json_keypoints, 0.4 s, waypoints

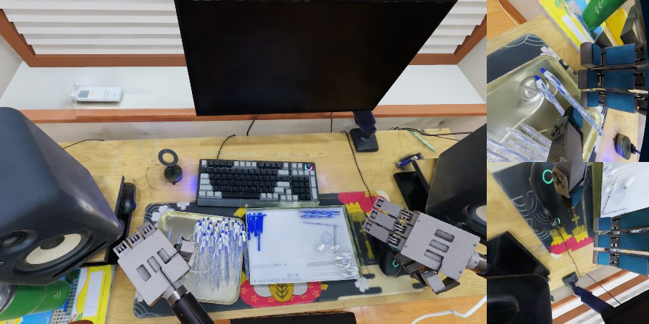R 422 -169 85, 41 -22 -88, -83 -50 -26, 42, tips -99 -61 139, -103 -117 138, -76 -133 134, -50 -148 131. L 418 434 42, 1 19 -98, 30 94 19, 1, tips -98 75 129, -83 90 116, -51 93 98, -26 106 88. Camera 303 252 722, 49 -6 -87, -4 -100 5
{"right": {"points": [372.5, -142.3, 190.5, 447.4, -153.9, 92.5, 396.5, -184.5, 76.6], "thumb": [-99.2, -61.1, 138.9], "index": [-102.8, -116.6, 138.0], "middle": [-76.4, -132.6, 134.5], "ring": [-50.1, -148.5, 131.2]}, "left": {"points": [416.7, 411.2, 160.0, 420.9, 443.9, 44.2, 414.8, 424.7, 40.4], "thumb": [-98.3, 75.1, 128.9], "index": [-83.3, 89.7, 116.4], "middle": [-51.1, 92.5, 98.3], "ring": [-25.8, 106.2, 87.9]}}

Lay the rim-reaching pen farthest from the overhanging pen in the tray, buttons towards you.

{"right": {"points": [372.0, -141.9, 189.5, 447.5, -153.1, 91.7, 395.6, -184.4, 75.4], "thumb": [-98.8, -62.3, 138.2], "index": [-101.8, -115.2, 137.4], "middle": [-76.4, -132.5, 134.4], "ring": [-50.1, -148.4, 131.2]}, "left": {"points": [414.0, 423.4, 134.0, 417.0, 455.9, 18.1, 411.7, 437.0, 14.4], "thumb": [-98.5, 74.8, 129.1], "index": [-83.7, 90.3, 116.9], "middle": [-51.1, 92.5, 98.2], "ring": [-25.8, 106.1, 87.7]}}
